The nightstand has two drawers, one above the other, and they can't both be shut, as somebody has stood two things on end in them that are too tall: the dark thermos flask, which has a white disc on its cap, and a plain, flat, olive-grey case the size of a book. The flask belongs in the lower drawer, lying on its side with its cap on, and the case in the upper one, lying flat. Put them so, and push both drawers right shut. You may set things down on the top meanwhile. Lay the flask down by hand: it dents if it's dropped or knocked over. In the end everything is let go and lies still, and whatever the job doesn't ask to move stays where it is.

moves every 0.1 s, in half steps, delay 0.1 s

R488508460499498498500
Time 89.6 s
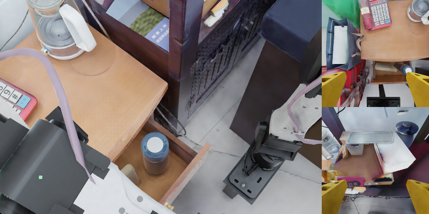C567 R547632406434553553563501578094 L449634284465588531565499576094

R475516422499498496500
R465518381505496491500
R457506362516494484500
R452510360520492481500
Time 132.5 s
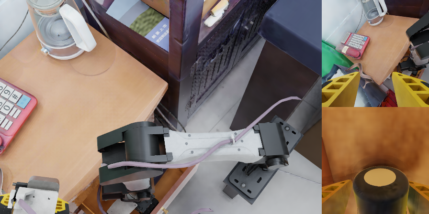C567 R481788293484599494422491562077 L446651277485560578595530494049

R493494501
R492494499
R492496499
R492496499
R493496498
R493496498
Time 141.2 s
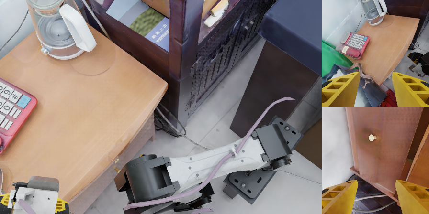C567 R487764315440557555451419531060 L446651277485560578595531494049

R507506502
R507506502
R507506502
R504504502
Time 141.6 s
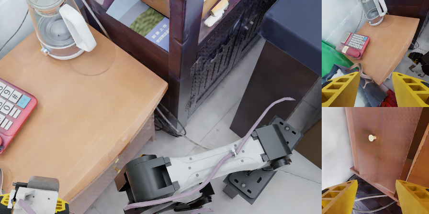C567 R488764315440558555450419530060 L446651277485560578595531494049

hold
hold
hold
hold
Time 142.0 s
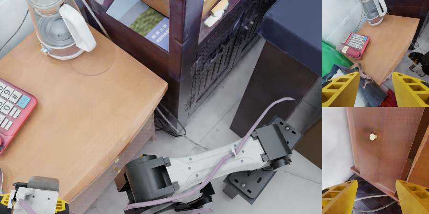C567 R488764315440558555450419530060 L446651277485560578595531494049

hold
hold
hold
hold
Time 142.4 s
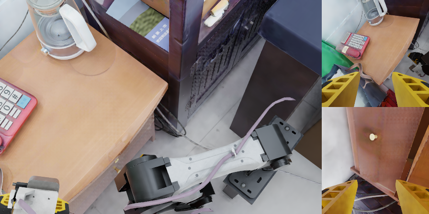C567 R488764315440558555450419530060 L446651277485560578595531494049

hold
hold
hold
hold
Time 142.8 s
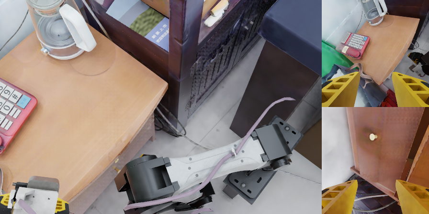C567 R488764315440558555450419530060 L446651277485560578595531494049

done
